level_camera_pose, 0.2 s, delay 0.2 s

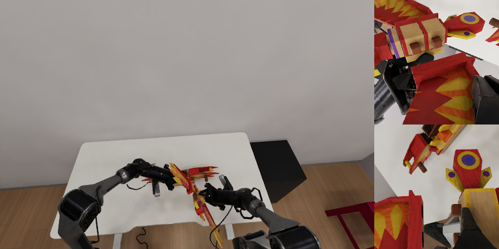R 68 859 269, -66 70 26, 52 68 -52, 31. L -37 817 329, 81 59 1, -25 33 91, 3. Camera 1073, -1 77 63, 100 1 0
R517715317434570526552568448031 L491704332581559501475533591003

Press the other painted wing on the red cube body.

R517715317434570526552568448000 L494707330582557499476536590000
